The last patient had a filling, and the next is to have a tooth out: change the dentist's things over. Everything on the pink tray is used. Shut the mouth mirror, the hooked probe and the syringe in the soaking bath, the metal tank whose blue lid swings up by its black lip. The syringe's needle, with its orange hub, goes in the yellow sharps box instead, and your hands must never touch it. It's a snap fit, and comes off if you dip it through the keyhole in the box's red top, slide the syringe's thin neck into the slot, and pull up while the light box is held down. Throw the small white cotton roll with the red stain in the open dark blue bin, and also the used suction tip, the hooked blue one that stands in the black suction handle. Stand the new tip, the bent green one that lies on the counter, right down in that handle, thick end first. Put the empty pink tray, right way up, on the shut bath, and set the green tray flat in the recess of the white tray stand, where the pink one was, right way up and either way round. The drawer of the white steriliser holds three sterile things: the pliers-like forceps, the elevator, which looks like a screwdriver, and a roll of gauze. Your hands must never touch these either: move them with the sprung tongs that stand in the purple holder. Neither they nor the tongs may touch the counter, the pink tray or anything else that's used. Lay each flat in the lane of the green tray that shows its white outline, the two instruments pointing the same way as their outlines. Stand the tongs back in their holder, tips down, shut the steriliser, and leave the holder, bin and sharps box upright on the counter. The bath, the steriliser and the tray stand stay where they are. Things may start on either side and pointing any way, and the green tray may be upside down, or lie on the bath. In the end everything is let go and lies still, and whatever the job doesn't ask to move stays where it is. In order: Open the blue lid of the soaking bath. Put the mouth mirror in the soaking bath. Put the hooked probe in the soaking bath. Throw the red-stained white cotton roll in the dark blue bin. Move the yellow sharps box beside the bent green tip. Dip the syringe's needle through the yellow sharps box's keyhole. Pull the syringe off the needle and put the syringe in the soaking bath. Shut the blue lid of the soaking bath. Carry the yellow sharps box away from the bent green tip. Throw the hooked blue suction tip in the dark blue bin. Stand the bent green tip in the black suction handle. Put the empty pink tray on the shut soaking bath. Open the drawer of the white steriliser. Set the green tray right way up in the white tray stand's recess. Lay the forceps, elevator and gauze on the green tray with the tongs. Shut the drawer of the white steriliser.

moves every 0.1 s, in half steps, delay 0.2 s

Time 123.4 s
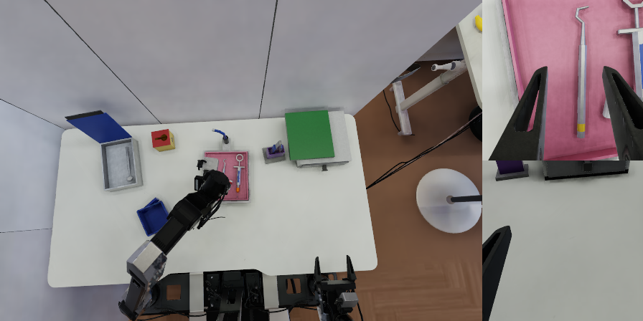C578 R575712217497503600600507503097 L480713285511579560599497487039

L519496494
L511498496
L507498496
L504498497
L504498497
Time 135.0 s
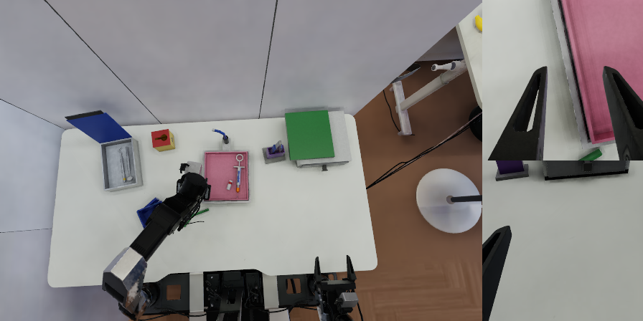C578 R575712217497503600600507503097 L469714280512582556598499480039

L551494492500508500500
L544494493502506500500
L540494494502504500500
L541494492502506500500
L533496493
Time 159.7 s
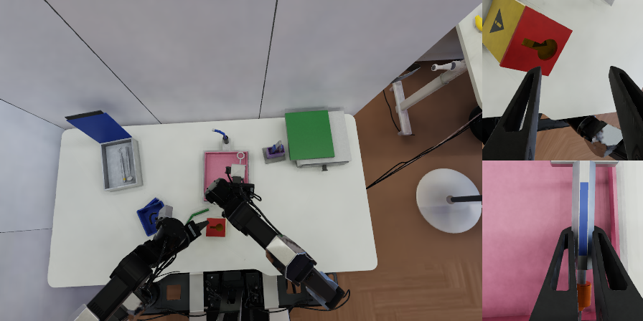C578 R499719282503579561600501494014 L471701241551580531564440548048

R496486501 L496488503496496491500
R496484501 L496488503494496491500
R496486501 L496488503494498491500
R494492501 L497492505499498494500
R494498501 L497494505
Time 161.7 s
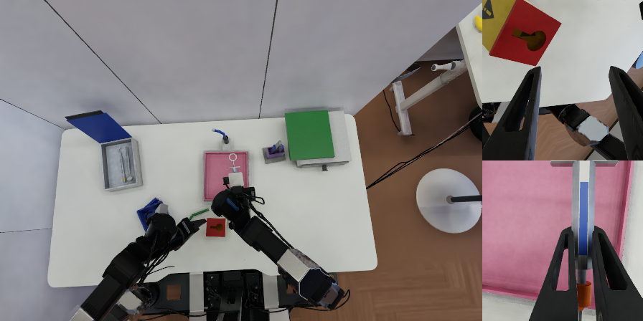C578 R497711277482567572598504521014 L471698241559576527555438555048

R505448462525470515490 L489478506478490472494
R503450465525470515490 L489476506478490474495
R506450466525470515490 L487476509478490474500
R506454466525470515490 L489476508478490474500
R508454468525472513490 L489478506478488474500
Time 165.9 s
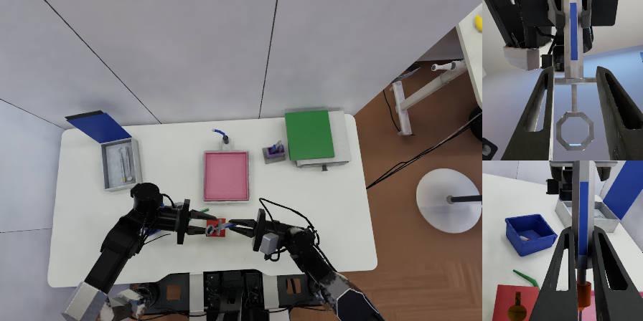C578 R493677243402492517518471594014 L485671243597521488518472594030

L518508498
L514508497
L514508499
L514508499
L516506499
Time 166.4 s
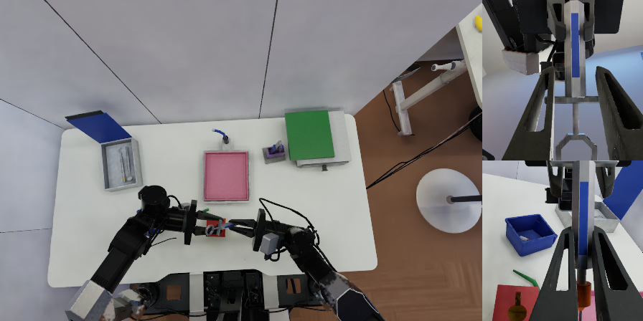C578 R493677243402492517518471594014 L489672242597521488518472594030

L512506498
L506506499500500500471
L500504502500500500471
L500504500500500500484
L500502500498500500488
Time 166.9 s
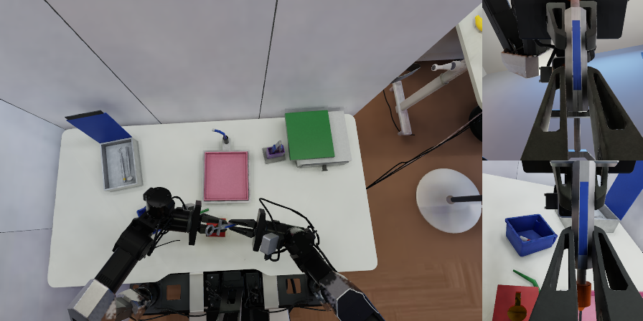C578 R493677243402492517518471594014 L491673242597521488518471594014

L500502500498500500488
L500502500500500500488
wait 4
R500500500500498502525
R500500500500498502525
R529502494500500500519
R559506488
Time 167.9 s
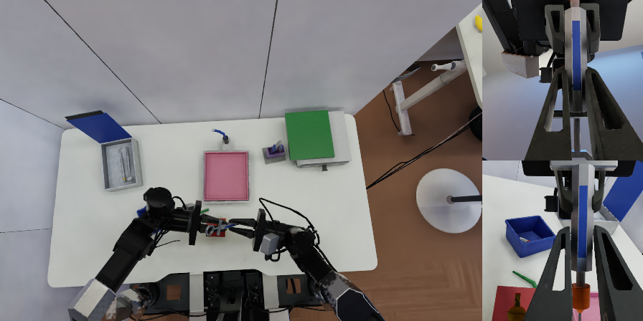C578 R494676243402490516518470594034 L491674242597521488518472594014

R556502493
R562492494 L493514497496496513490
R571496488 L485532495491494526490
R558496493 L489522494494496520490
R546506497500504498509 L491522496494494520490
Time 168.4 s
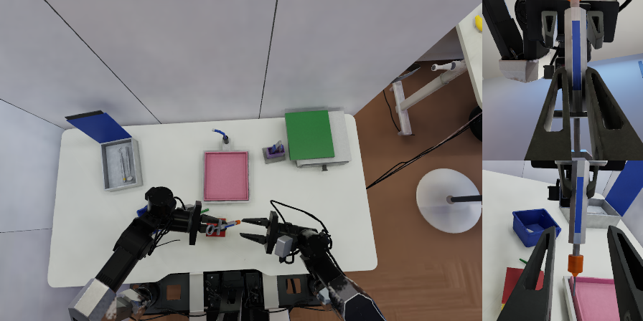C578 R505678240401492514516471595037 L490678241595530489518477596014

R539520492495500497509 L487534494493492528490
R511544496488498492522 L486538491490494531490
R484562499484498489517 L488534490491494528490
R473558497484494489510 L491524494494496520490
R466566494481492487516 L491524494494496520490
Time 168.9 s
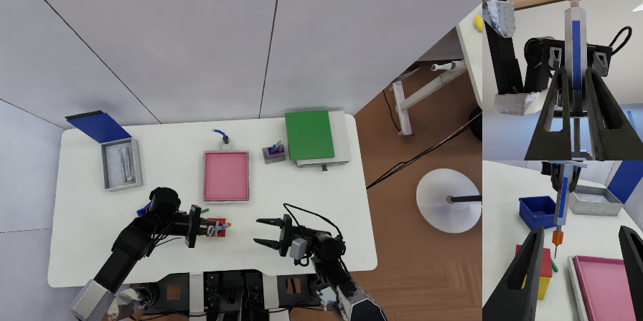C578 R511683239401496515515474595061 L486686240586550492516488598014

R462572495479492488516 L489530494493494524490
R466564494482492489509 L491524494494494522490
R464568495481490487509 L491524494494494520490
R464564495481492487508 L491526494494494522490
R467564496481492487505 L491526494494496520490
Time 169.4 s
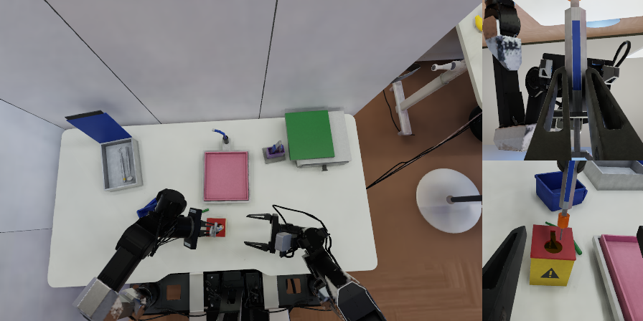C578 R504696239401506510509485598080 L483693239576565493512497599014

R479540496488494492500 L497512496496498511490
R483534497491496494500
R483532497493496495500
R481532496491496496500
R483530497491496496500
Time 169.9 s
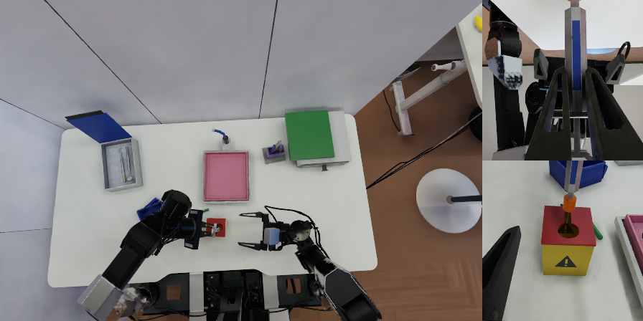C578 R499706238401513505504494600084 L482697238570571492510502599014

R487524496493496495500
R489522498495498495500
R489520498495498497500
R489520496495498497500
R491520496495498497500
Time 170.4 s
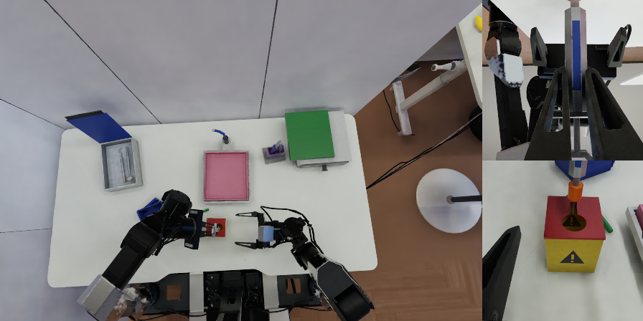C578 R496710238401516503503497600084 L482697238570571492510501599014

R493514497
R496508499
R498504498
R498502498
hold
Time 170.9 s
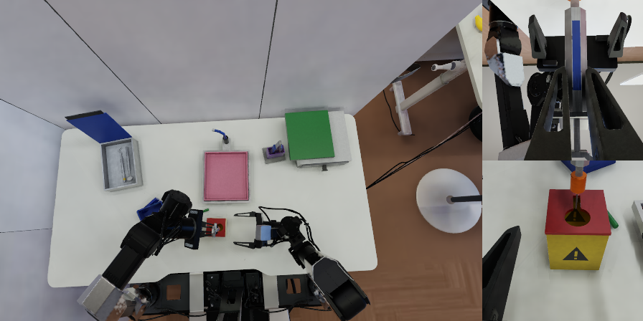C578 R496712238401517502502499600084 L482697238570571492510501599014

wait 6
R482526500497500486500 L498520502
R464550501497500474500 L495540505502500498490
R467536496498496482500 L492536502
R464532493499494486500 L493538497
R459542498499498484500 L496540501
R452544495498498488500 L496544499
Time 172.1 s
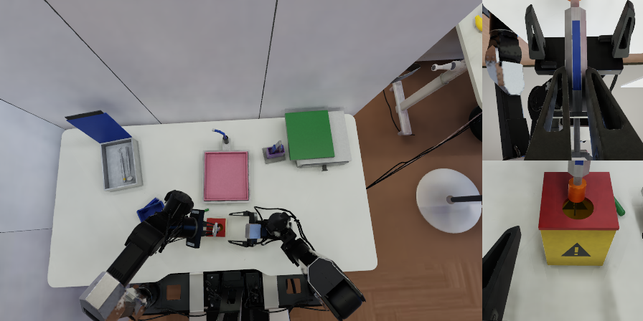C578 R490719239404529503503499600084 L482703238570571493510500599014

R450540494 L496538499
R468528494498496498460 L496520501
R487518494498498498460 L496508501
R497506496498500500460
R500502498500500500460
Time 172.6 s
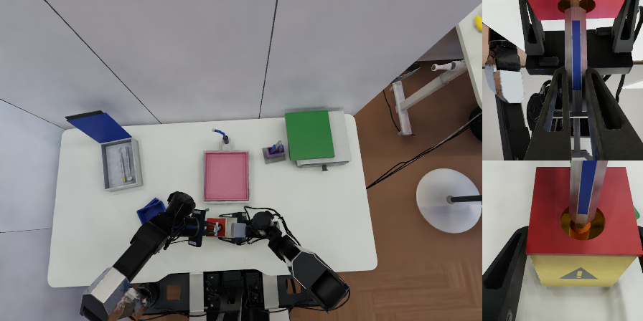C578 R482726239406534502502500600061 L482710238570571492510501599014

R500500500500498500460
R500500500500498500460
L488500500
L482500500
L475500499
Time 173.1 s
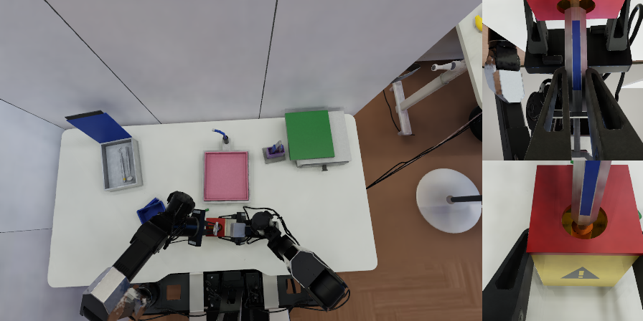C578 R481726239406534502502500600061 L481710238570571492511500599014

L475500499
L475500499
L476500501
L485492499
L494484499
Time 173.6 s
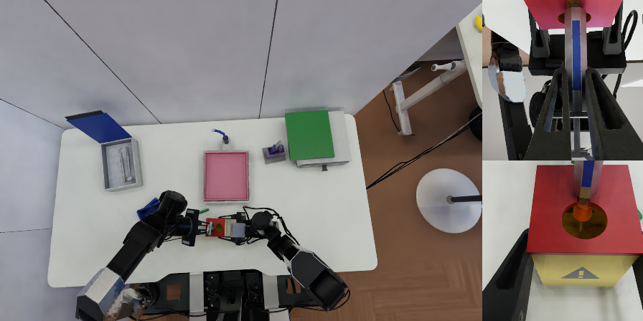C578 R481726239406534501502500600061 L476710238570571493511500599014

L500480498
L502480500
L502470502500500500490
L504462501
L504470501
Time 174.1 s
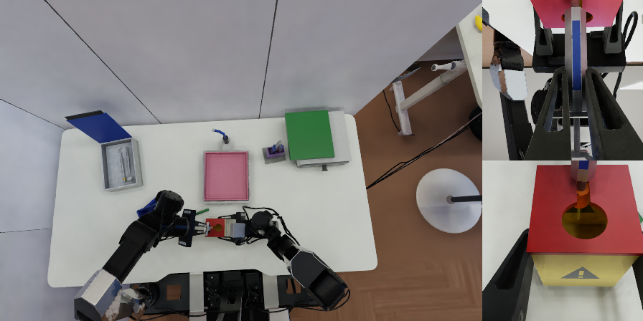C578 R481726238406534501501500600061 L475706238570571492510501599014

L502478500
L502482500
L502482500
L502482500
L502484500
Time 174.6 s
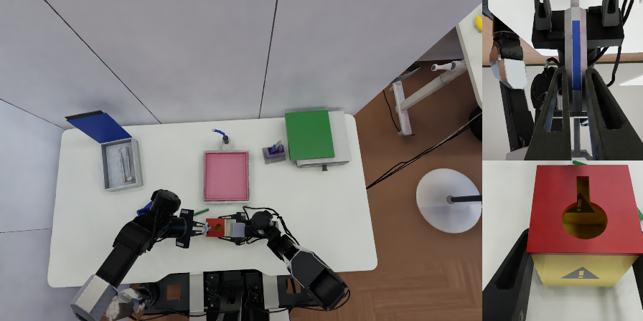C578 R481726239406534501501500600061 L475700238570571493510500600014

L502484502
L502488500
L502494500
hold
hold
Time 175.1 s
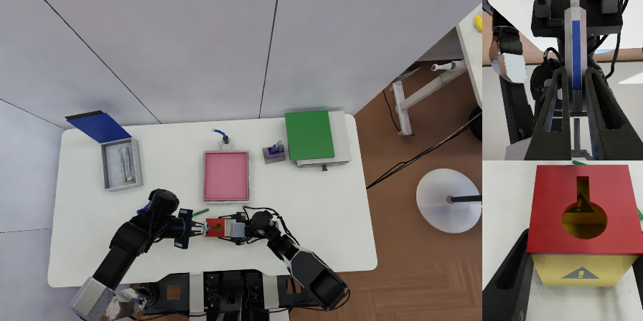C578 R481726239406534501501500600061 L475698238570571493510500600014

hold
R500498500500502500524 L476506515508508511490
R500498500500502500524 L449512531516516519490
R500498498502500502520 L454512534513510516490
R520476496 L452512534513508516490
R540458498 L442514536518514521490
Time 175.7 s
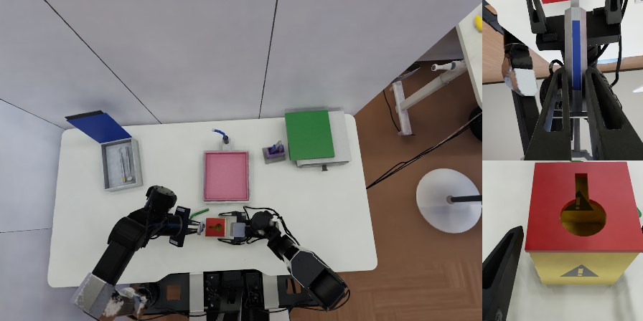C578 R481726239406534502502500600083 L469699242563577493518495598014

R535456503 L455510529513508514490
R536444507505502505500 L455510531513508514490
R543442502 L443514534516514521490
R533450504 L453512530513508516490
R531450522505510507500 L453512530513508514490
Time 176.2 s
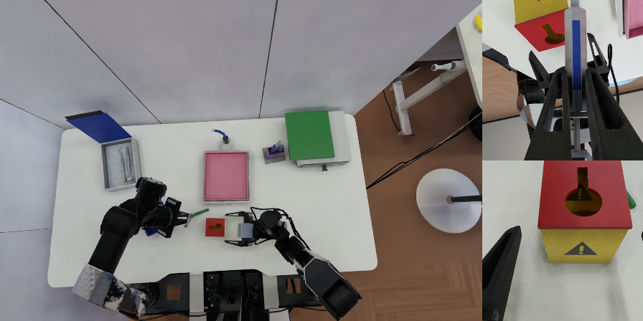C578 R490721238407536500501502600084 L457702248550587497532484593014

R533456534506516509500 L442514534518514521490
R526468529505514507500 L454510527513508516490
R525474544506520509500 L457510529513508514490
R526478560506528511500 L444514536518516519490
R520486551506522509500 L453512530513510516490
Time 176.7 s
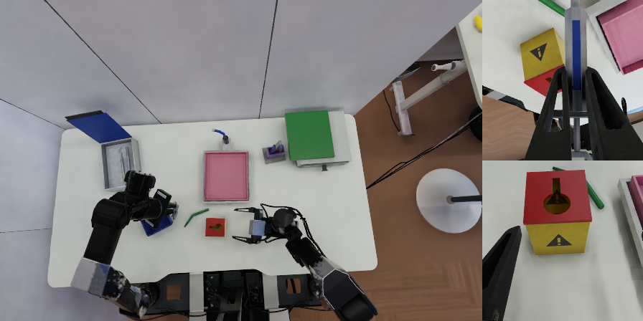C578 R496713244405530511511499599084 L447705255538592504544478587014

R520488551504522509500 L453510528513508516490
R525488562504528511500 L442512534518514521490
R520492549504522507500 L453510528513508516490
R520494551504522507500 L452512526513508516490
R524488560504528509500 L441514532518514521490
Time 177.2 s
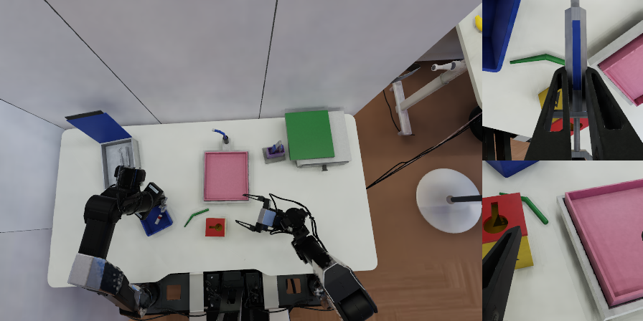C578 R501708257407521532531496595084 L435707263525596514557474578014

R520492549504520507500 L452512524513508516490
R520494549504520507500 L452510524513508514490
R523486563504528511500 L443512530516516519490
R518490549504522509500 L450510524513508516490
R518492549504520509500 L452512524513508516490
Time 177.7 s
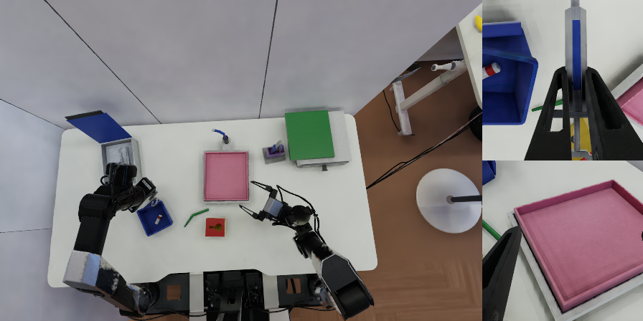C578 R506704270415512551551497586084 L423711270513596524571474566014

R523488563504526511500 L443512530518514521490
R518490549504520507500 L451510522513508516490
R518492551504520507500 L449512520511508516490
R523486563504528511500 L441512530518514521490
R516490550504520509500 L452510524513508516490
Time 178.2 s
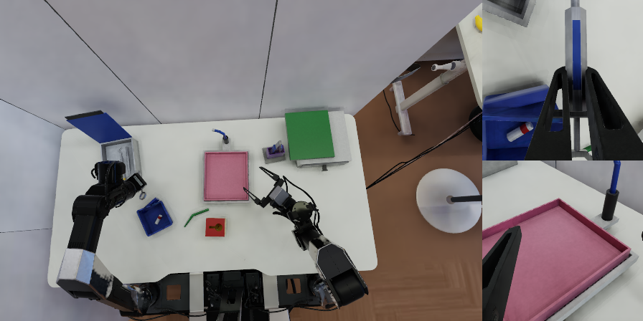C578 R512701283427503568568499573084 L411714278502593537582477553014

R504500520501506504500 L451512520513508514490
R501504506 L441514530518514521490
R500500502 L449512520513508516490
L451512520511508514490
L443512530518514519490
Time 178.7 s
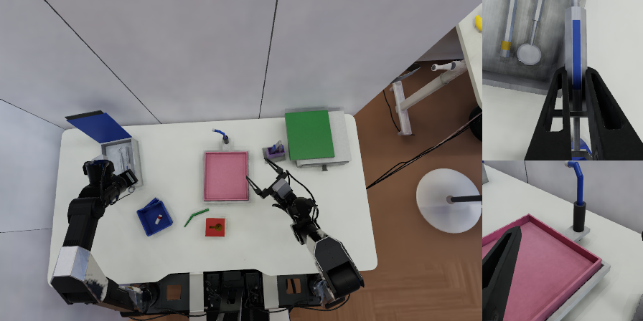C578 R513700288431500572572500569084 L400716284494587549590483541014

L451510522513508514490
L451516518511508514490
L445516529516514519490
L451516520513508514490
L453520518511508514490
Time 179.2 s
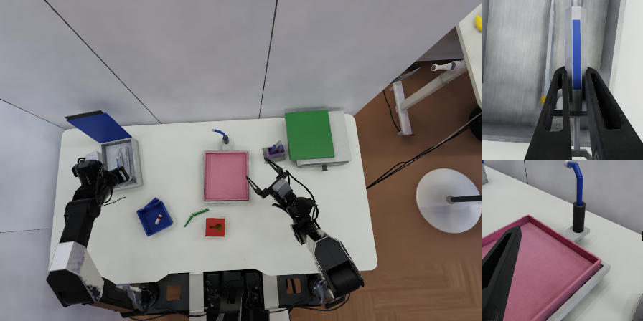C578 R513700288431500572572500569084 L389718291488578561595491529014

L454524523513512516490
L458522516511506512490
L476532505503502505490
L490536500
L492536500
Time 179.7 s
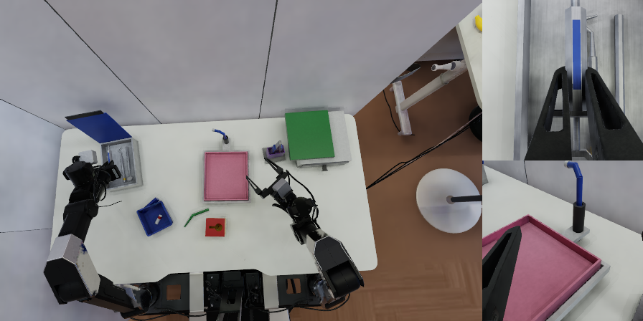C578 R513700288431500572572500569084 L381723296486571568598499522014

L491530498500500502490
L494520499
L495518497
L495518497
L495518497
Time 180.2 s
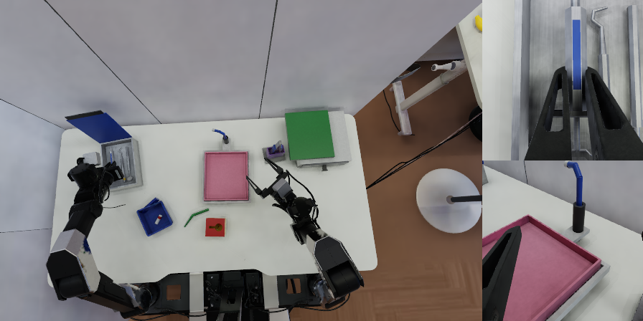C578 R513700288431500572572500569084 L380728296485570570598499521014

L496518499
L496518499
L495514497
L497508496500500500514
L495504497500500500510
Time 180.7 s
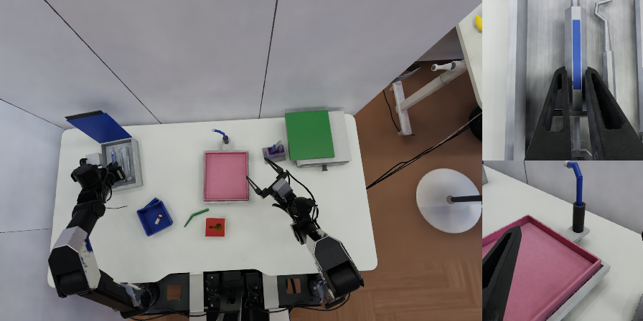C578 R513700288431500572572500569084 L380731296485571569598499521014

L496502499500500500507
L495502497
L495502497
L497502496
hold
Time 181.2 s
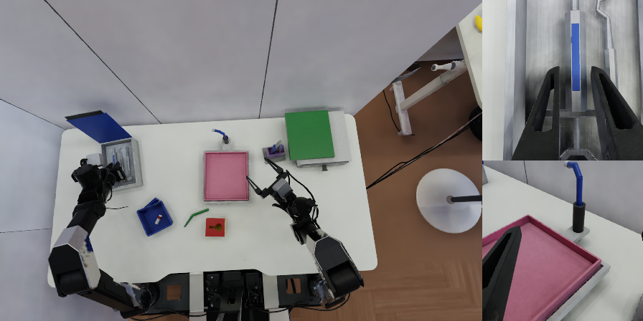C578 R513700288431500572572500569084 L380732296486570569598499521023

hold
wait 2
L502468502
L502434502
L507416513509492506506
L513416522516486509506
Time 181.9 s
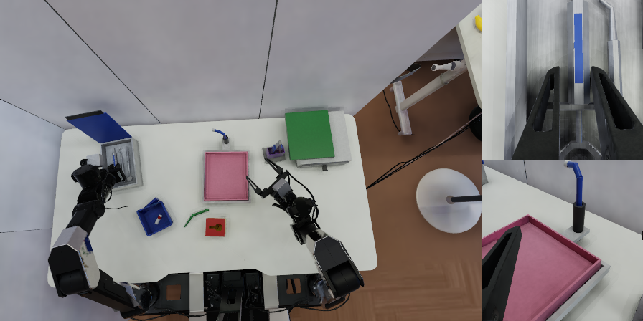C578 R513700288431500572572500569084 L379727295485572568597500523024

L528442527519480513513
L535454534521476514510
L542460537523476514514
L542464535521474514510
L540464535522474516512
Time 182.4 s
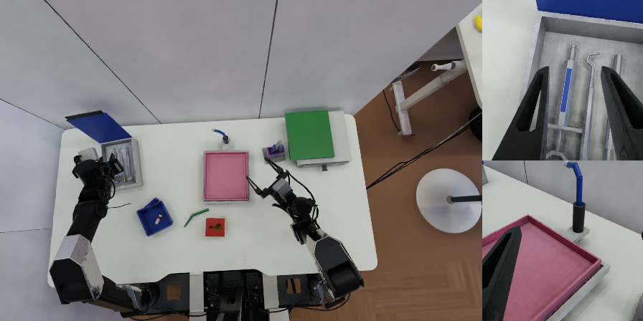C578 R513700288431500572572500569084 L383712301461556573590505544043

L542462537524476516508
L542460537523474514510
L542460537523474514506
L542460537523474514506
L540462535523474514500
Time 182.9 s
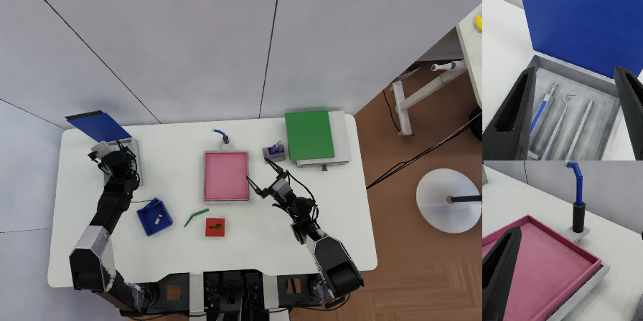C578 R513700288431500572572500569084 L389704308438537569576507565057

L540462537523474514500
L542462537524474516500
L524468538521478512500
L506476540516482509500
L472486542509490504500
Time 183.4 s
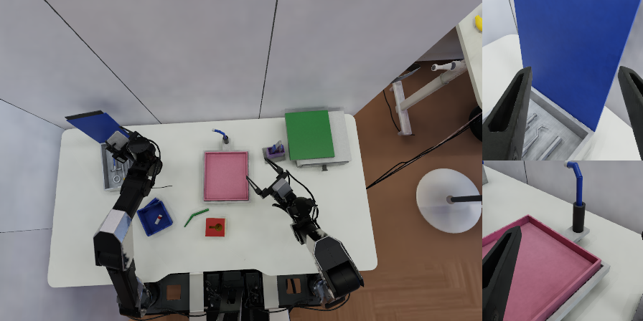C578 R513700288431500572572500569084 L396694317419515556557502582060

L450494545506496501500
L454498527
L480496492
L502492467
L514488448500502498500
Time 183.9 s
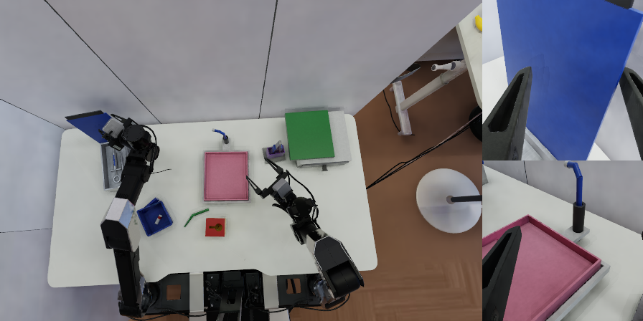C578 R513700288431500572572500569084 L388694322416512553553500585060

L518484437501502496500
L521492431496504491500
L522500428492506489500
L524506426487510486500
L526512426487512484500
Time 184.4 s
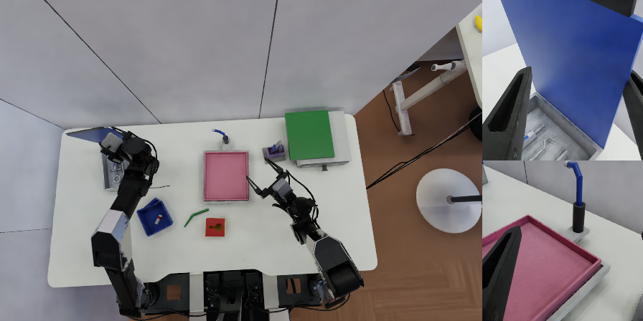C578 R513700288431500572572500569084 L391693308418518554555499583060

L517506454490508492500
L522512457492514491500
L531526449489524486500
L526524456490518490500
L522516455494518491500
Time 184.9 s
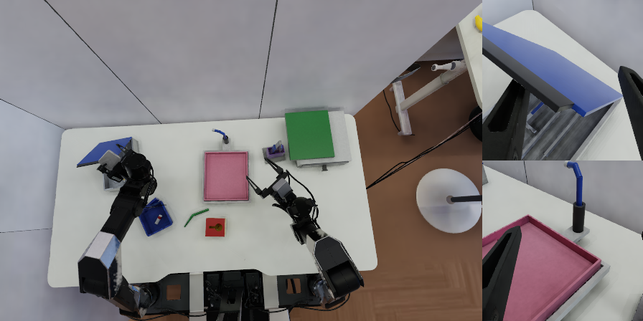C578 R513700288431500572572500569084 L397699294429534562566500575060

L525528450492524489500
L519530453489520494500
L512530457493518495500
L511542455495522495500
L507544454493518497500
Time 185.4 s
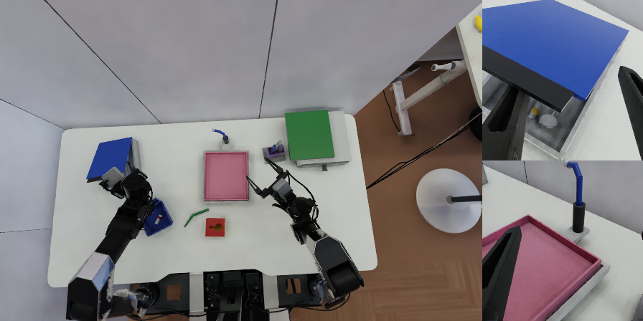C578 R513700288431500572572500569084 L401704286442541570577499564060

L500548459491518494500
L497558462488520490500
L492546469489512494500
L491546475489508496500
L493552483489510494500
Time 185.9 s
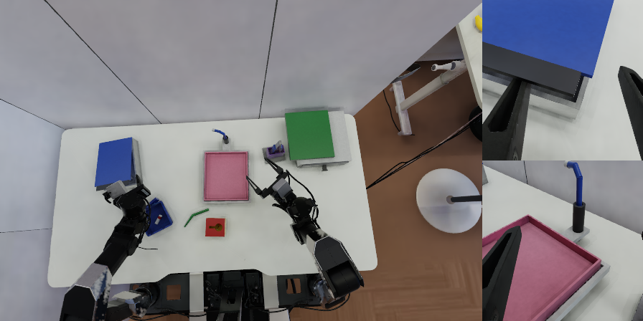C578 R513700288431500572572500569084 L402717276457551574587500550060

L491558485491506496500
L494552489
L502534479
L510518467
L508502478
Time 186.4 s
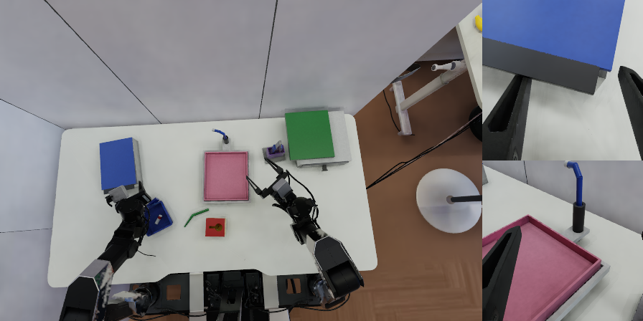C578 R513700288431500572572500569084 L401728273462556574589500546060

L509466482
L507436482
L506442491
L507466503506502499500
L504496501
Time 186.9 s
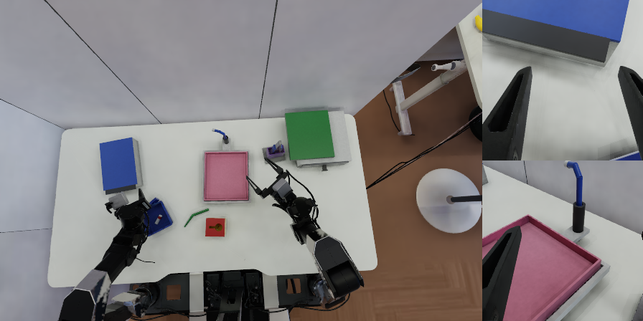C578 R513700288431500572572500569084 L402720268462555574589499546060

hold
hold
hold
L531498490500506500508
L559494478500510500508
L574494471498514500505
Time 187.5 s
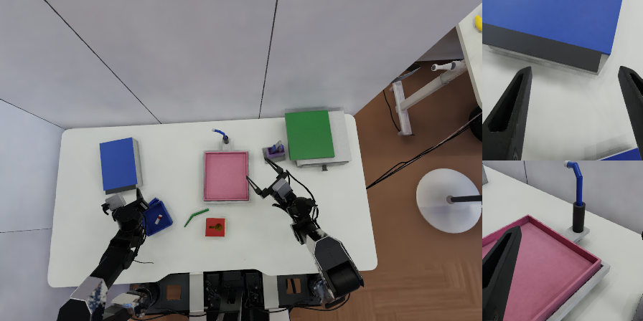C578 R513700288431500572572500569084 L404721267463556574589500545063

L549494480500510500500
L549494480500510500506
L558492476498510500506
L574490471498514498500
L550490484500510500500
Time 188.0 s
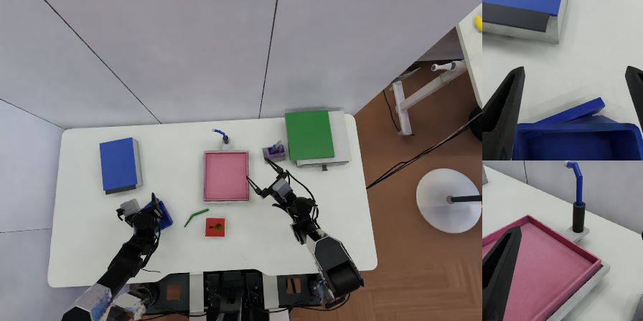C578 R513700288431500572572500569084 L418720262469558576593501537073

L552490484500510500509
L561490478500512500509
L576490473500516500505
L549492482500510500500
L550492484500510500500
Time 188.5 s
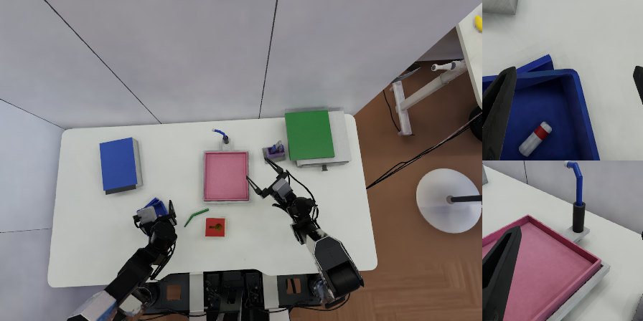C578 R513700288431500572572500569084 L432718256477558578596500528081

L559490478500510500500
L576492473500516500500
L552494484500510500500
L551494482498510500507
L561492478498510500507
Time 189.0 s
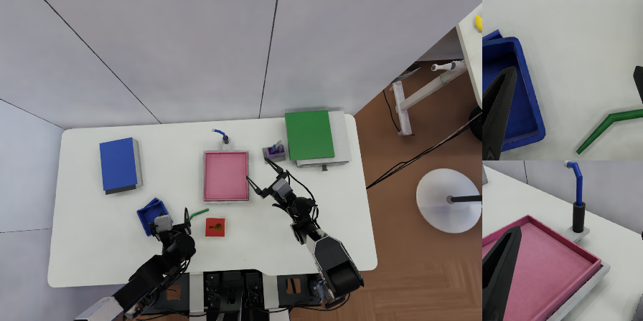C578 R513700288431500572572500569084 L446717251485559579598500519083

L576490473500514500500
L552494484500510500500
L551494482500510500500
L559492478500512498500
L570492474498514500500
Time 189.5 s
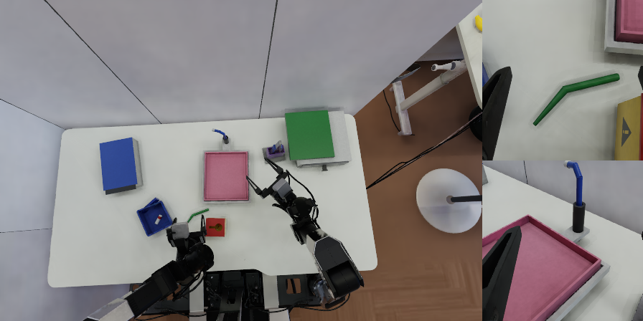C578 R513700288431500572572500569084 L458715246490560579599500512088

L549494482500510500500
L542494486500508500500
L538494486500506500500
L538492486500506500500
L531496490
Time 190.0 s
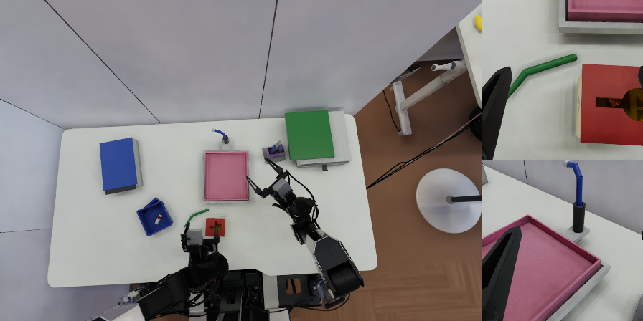C578 R513700288431500572572500569084 L470714242497561579600499504088

L523496491500504500500
L519496494
L517496495500504500500
L517498495
L515498493500504500500
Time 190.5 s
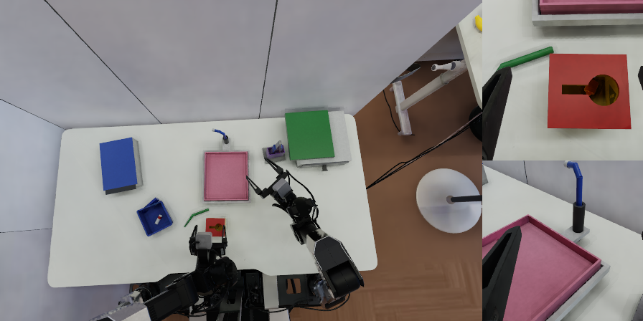C578 R513700288431500572572500569084 L476714240500561579600500501088

L515498493
L509498496
L506498499
hold
hold
